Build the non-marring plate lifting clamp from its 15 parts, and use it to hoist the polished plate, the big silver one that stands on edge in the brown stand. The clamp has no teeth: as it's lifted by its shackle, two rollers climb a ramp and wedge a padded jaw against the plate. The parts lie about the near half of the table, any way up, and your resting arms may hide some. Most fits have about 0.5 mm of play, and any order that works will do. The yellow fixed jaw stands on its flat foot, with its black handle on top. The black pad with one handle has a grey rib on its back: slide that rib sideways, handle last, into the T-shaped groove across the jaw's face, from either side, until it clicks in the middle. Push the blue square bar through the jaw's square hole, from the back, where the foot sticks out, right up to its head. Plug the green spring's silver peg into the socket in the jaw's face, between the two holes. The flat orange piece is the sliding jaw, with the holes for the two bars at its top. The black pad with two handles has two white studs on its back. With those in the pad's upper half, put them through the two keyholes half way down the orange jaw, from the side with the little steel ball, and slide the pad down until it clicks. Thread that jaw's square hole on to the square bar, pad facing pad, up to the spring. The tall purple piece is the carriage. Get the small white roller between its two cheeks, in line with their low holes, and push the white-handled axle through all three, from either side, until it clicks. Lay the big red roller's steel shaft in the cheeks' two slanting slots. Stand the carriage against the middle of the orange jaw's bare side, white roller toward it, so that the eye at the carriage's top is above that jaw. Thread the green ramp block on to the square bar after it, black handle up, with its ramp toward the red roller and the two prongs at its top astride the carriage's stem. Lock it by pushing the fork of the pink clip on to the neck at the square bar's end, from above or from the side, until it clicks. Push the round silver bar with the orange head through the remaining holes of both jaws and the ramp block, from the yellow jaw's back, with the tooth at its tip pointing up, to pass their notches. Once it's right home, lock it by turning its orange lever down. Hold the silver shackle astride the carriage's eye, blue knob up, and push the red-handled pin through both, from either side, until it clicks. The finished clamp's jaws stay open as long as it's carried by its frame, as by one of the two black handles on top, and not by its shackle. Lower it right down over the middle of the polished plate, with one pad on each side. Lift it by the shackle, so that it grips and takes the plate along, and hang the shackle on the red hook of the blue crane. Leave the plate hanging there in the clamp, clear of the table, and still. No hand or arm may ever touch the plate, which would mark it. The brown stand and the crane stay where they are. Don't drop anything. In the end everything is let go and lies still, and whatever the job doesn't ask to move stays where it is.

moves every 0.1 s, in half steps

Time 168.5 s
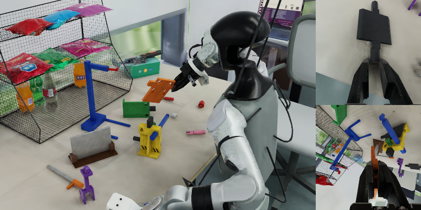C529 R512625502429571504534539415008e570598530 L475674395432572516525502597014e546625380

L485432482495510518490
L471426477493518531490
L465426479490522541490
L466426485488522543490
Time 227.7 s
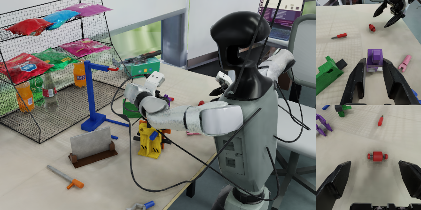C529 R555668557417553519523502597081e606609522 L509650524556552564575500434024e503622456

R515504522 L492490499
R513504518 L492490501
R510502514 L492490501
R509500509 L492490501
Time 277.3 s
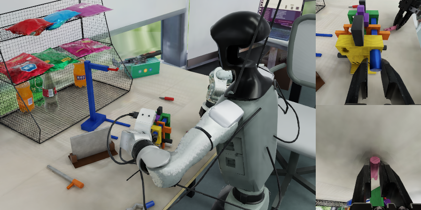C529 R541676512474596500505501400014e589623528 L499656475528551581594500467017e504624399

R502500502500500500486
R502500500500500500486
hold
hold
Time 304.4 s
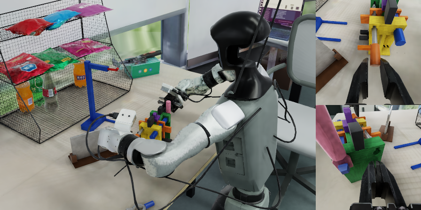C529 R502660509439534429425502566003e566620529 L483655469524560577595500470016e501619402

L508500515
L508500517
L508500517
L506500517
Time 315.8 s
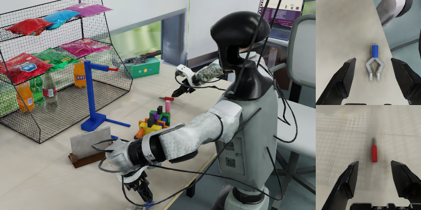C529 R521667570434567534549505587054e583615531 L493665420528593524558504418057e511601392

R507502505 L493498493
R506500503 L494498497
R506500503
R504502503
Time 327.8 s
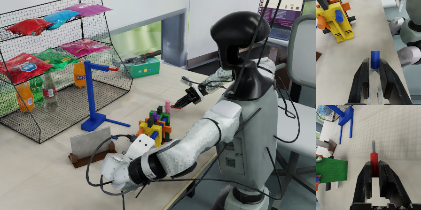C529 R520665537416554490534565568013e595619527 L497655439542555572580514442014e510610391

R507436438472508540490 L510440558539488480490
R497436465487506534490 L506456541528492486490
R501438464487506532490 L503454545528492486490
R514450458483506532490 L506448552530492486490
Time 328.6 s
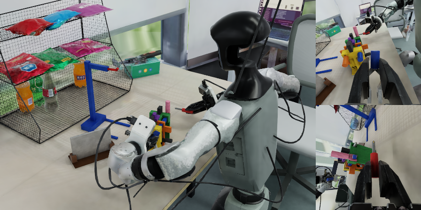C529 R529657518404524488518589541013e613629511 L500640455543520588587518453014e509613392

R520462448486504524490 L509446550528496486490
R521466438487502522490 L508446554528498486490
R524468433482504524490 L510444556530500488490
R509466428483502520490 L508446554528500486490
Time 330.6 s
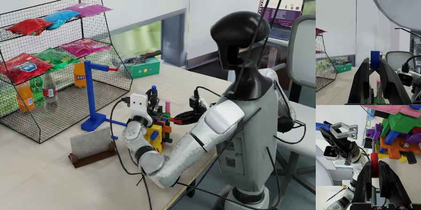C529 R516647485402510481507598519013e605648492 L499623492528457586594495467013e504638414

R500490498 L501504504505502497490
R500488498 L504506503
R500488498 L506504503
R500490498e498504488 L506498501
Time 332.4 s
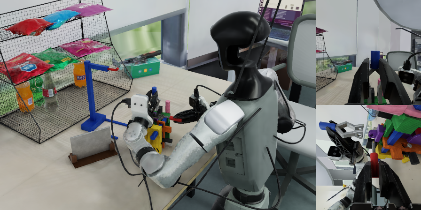C529 R516645486402509480506598519013e605649492 L499625492527458586595496468014e504639415

R495496503496492497490 L502512500493496505490
R497500506496492497490 L500512500
R497500506496494497490 L500512500
R497500506 L498514500
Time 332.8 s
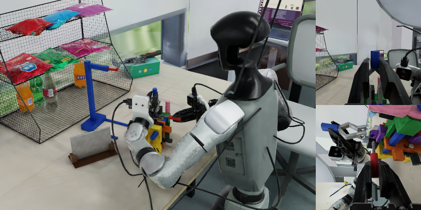C529 R515644486403510476506598518013e603649496 L499626493527459587595497469014e504639414

R497500504 L498516500
L498516500
L500516500
L500518500
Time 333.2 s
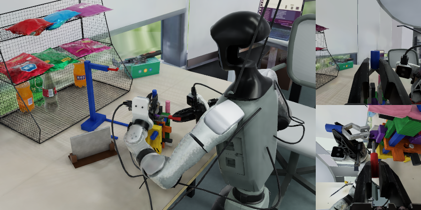C529 R515644486404510476506598517013e603649496 L499627493527459587595496469014e505640415

Re497506491 L500518498
Re498506490 L500520498
L500520498
L500516500
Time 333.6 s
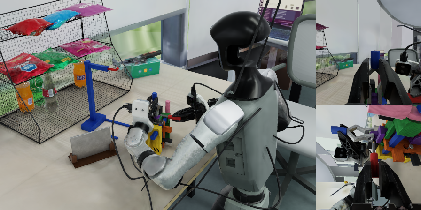C529 R515644486404510476506598517013e603649495 L499630492527459587595496469014e505641415

L500510500
L500508500
L500506500
L500506500
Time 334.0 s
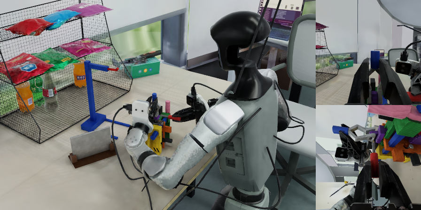C529 R515644486404511476506598517013e603649495 L499630493527459587595496469014e505641416

L502506500
L502504500
hold
hold
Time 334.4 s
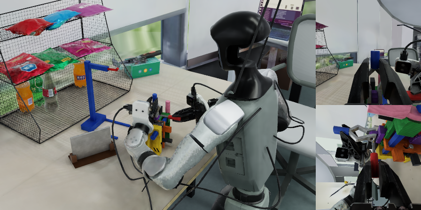C529 R515644486404511476506598517013e603649495 L499631493527460588595497469014e506641416

hold
R498498500 L500502500
hold
R496496499
R496496499
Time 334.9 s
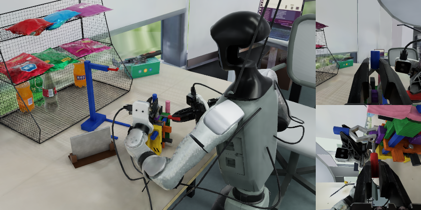C529 R515644487404511476507598517013e602650495 L499631493527460588595497469014e506641416

R494498501
R494498501
R491500503
R491500503
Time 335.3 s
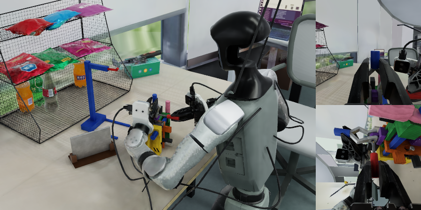C529 R513644487404511476506598517013e601650496 L499631493527460588595497469014e506641416

R491500503
R491498503
R490498502
R489500504e485510494 L500500498
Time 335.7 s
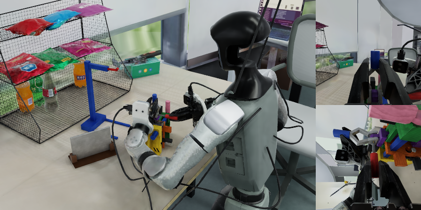C529 R512644487404511475507598517013e600651496 L499631493527460588595496470014e506641416

R487500506e483510493
R489500506 L502500498
R489500508
R489498508
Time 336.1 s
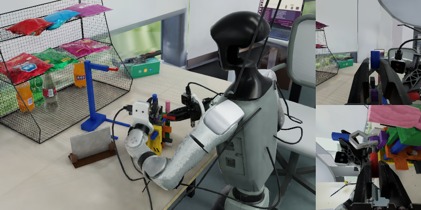C529 R510644488404511475507598517013e597652496 L499631492526460588595496470014e506641416

R487498508
R487498508
R487498508
R489498506
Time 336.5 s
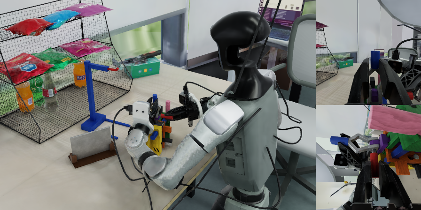C529 R508644488404511475507598517013e595652497 L499631492527460588595496470014e506641415

R489498506e485508494
R489498508e483508491
R489498508 L502500500
R489498508 L502500498
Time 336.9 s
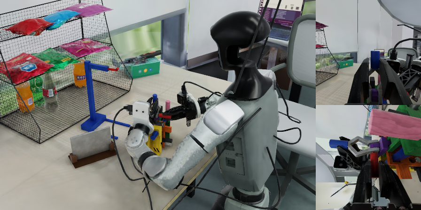C529 R507644489404511475507598517013e593653496 L500631492527460588595496470014e506641415

R489498508
R489498508 L502500498
R491498507
R493498507 L506500499
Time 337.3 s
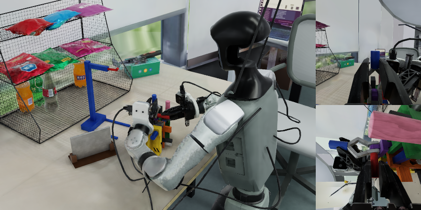C529 R506644489404511474507598517013e592654496 L499631492525460588596496471014e506641415

R499498506 L504500501
R503498505 L502498502
R503498505
R501496506e498504490
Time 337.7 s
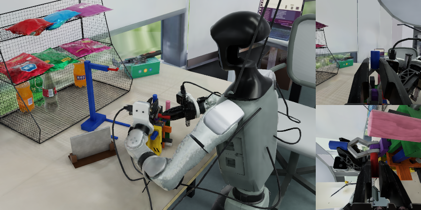C529 R506644489404511474507598517013e592654496 L500631492527460588595497469014e506641415

R499498506e495504491
R499498506
R499498506
R497498504
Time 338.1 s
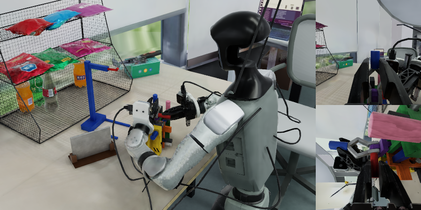C529 R507644489404511475507598517013e592654495 L500631492527460588595497469014e506641415

R497498504
R497498504
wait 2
R500498502500500502514 L498500500500498500514
R500498502500500502509 L498500500500498500514
R500500500500500502506 L500500500500500500511
R501504492
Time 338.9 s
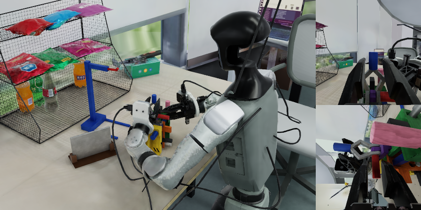C529 R506644490403510477506598517021e592654495 L500631492527460588595497469026e506641416

R501504492
R501504494
R503502496
R527500506 L490500474
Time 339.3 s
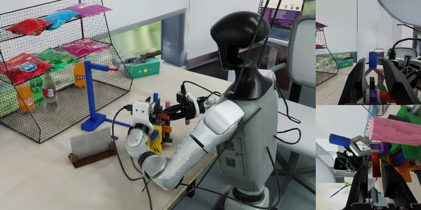C529 R506644490403510476506598517021e592654495 L500631492527460588595497469026e506641416

R553496512502500500500 L481498451
R572496519517504507540 L482504447485500506519
R574496521533504511540 L490510458472500512519
R559496539547504513540 L495522467461502514510
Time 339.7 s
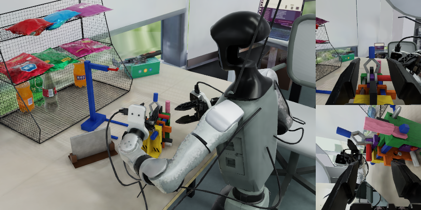C529 R519646493403511480505596527060e604650492 L496633483529472592595498470044e505635407

R542490555548504515527 L496528471459500516500
R522480570546502517515 L492530473461500516500
R510478580540502516505 L490530474463500517500
R503482573530502513500 L489524480472500512500
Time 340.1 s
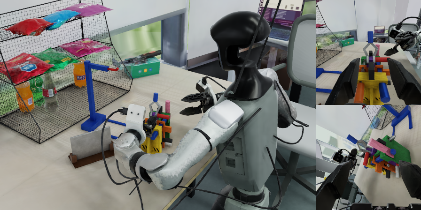C529 R522643503402506481495586551081e607646497 L495638478530497595595501470044e504627401

R497480572530502517500 L490524486468500511500
R493476574533500521500 L489528490462498511500
R494484556524502516500 L493524493471498508500
R495490550526502516500 L498526502471498504500
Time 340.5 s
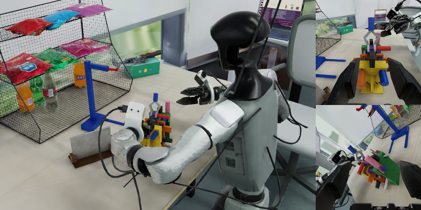C529 R521640512402498480486576564081e604645502 L494641476530516594595502469044e504621399

R491486547529500523500 L499526508469498504500
R489486549538500528500 L499522506475498502500
R488490539540500528500 L498516500486498500500
R490494529541500526500 L494508497
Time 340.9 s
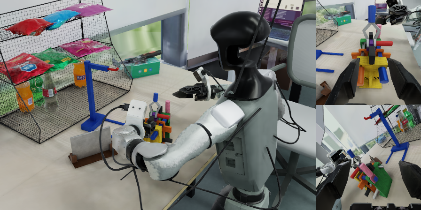C529 R519638518404487476473558577081e600647505 L494644478530527591595499469044e503620400

R489496523541500526500 L494504497
R489498519541500526500 L494502499
R488498514543500527500 L494502499
R486498510545498525500 L494500499
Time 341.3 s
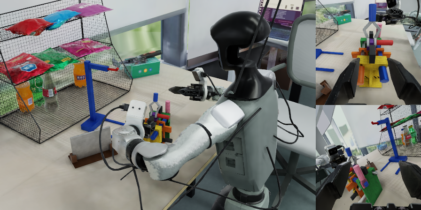C529 R516638520407478470464534587081e595649505 L494644477530528591595499469044e503620400

R485500506545498525500 L496500499
R491500505530500515500
R491502503525502512500
R490498502523500509500
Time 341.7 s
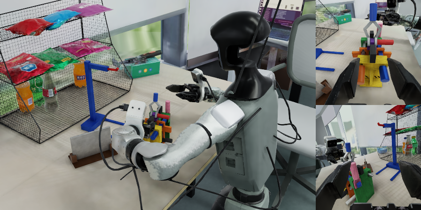C529 R514639520410475464460515590081e591650506 L494644477529528591595499470044e503619400

R486496502527500512500
R488498502523500509500
R493498503515502506500
R497496504508502503500
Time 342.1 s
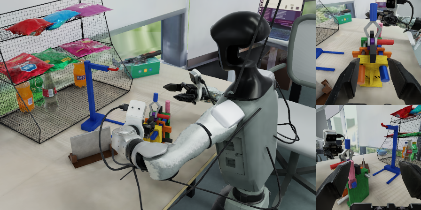C529 R512639520411475461459504591081e588651506 L494644477529528591595499470044e503619400

R499494504
R499494504
R499494504
R499494506
R499494504
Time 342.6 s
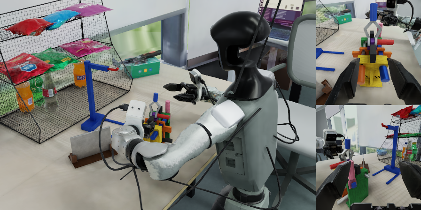C529 R512639520412475461459502591081e588651506 L494644477529528591595499470044e503619400

R499496504
R501498504
hold
hold
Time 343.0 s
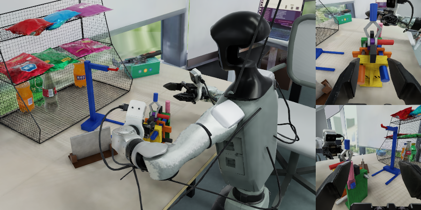C529 R512638520411475461459502591081e588651506 L494644477529528591595499470044e503619400

hold
hold
L504508515502500500485
L508516527502502500485
L511522532502502500491
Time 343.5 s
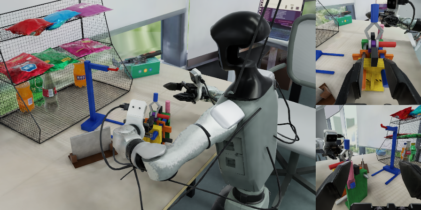C529 R512639520411475461459502591081e588651506 L494645480529526592595500470031e502621402

L509520520
L508516515
L508512515
L511512518
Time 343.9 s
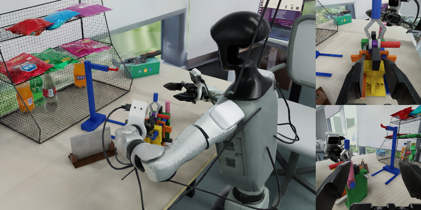C529 R512639520411475461459502591081e588651506 L495647483529527592595499470030e501624404

L510512516
L510510516
L510510516
L510510516
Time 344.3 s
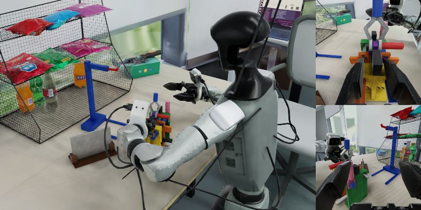C529 R512639520411475461459502591081e588651506 L496648486529527592595499470030e501625405

L509508509500502500494
L507506505500502500494
L506504503
L506504503
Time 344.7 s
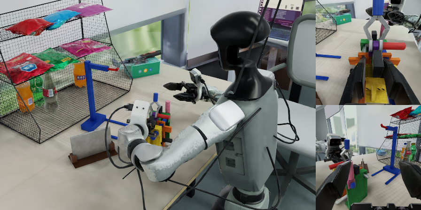C529 R512639520411475461459502591081e588651506 L496649487529527592595499470025e501626406

L506504501
L506502501
L506502501500502500494
L504502501500502500494
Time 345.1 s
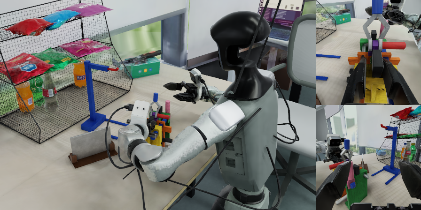C529 R512638520411475461459502591081e588651506 L497649487529527592595499470021e501626406

hold
hold
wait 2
L500500500500500500495
L500500500500500500494
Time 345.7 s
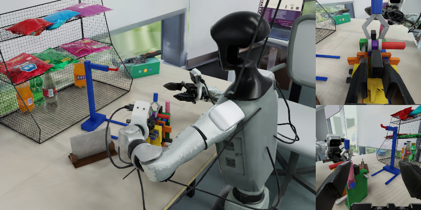C529 R512638520411475461459502591081e588651506 L497649487530527592595499469016e501626406

hold
hold
hold
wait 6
L500500500500500500486
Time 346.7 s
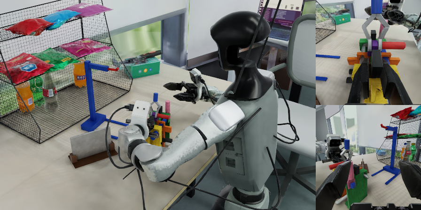C529 R512638520411475461459502591081e588651506 L497649487530527592595499469013e501626406

L500500500500500500486
L500500500500500500489
L500500500500500500489
L500500500500500500489
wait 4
L500476500
L500452498
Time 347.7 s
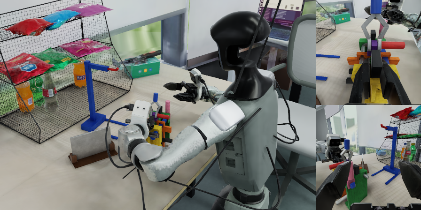C529 R512638520411475461459502591081e588651506 L497648486530529591595499469012e500625406

L499412496502500500490
L496384497508500501490
L490364497512500502490
L487364494512502500490
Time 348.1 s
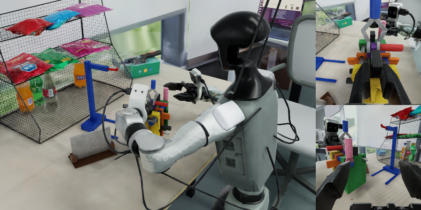C529 R512638520411475461459502591081e588651506 L495633485529530591595499470012e500616404

L466376483508496499490
L449386476508494499490
L427416471508482499490
L419440472508474499490
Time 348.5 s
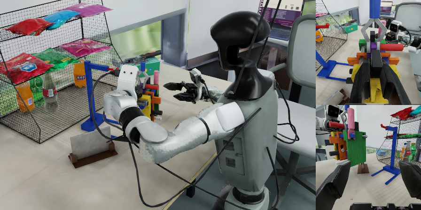C529 R512638520411475461459502591081e588651506 L488619482526529592596499474012e500610403

L429458475508474501490
L426462481508470503490
L420462482509464505490
L439466489509472505490
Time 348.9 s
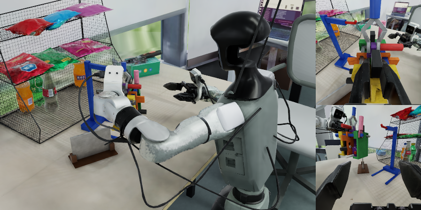C529 R512638520411475461459502591081e588651506 L474617477507530595600497494012e500608402

L441466491509468505490
L440468493509464505490
L430466494509456505490
L428466493509452505490
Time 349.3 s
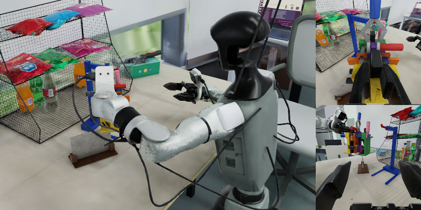C529 R512638520411475461459502591081e588651506 L464617476486531594599498516012e501608402

L434468494509454505490
L442468497509456507490
L464466501509472507490
L471470504509476507490
